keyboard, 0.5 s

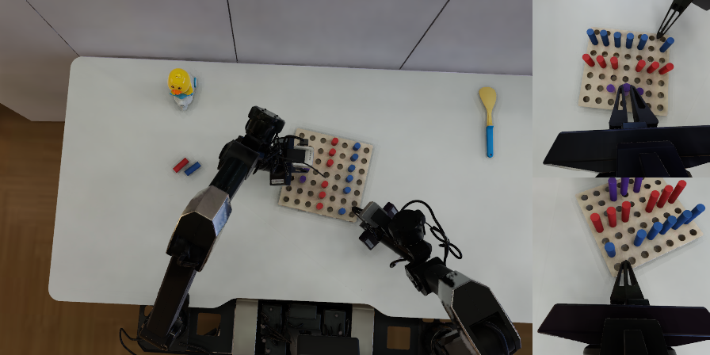R 210 1275 103, -59 62 51, 65 -2 76, 0. L 85 1242 202, 72 69 -6, -9 1 -100, 12. Camera 1302, 0 99 14, 100 0 0

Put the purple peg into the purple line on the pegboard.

L> d2 f9 k1 e1 l1 x12
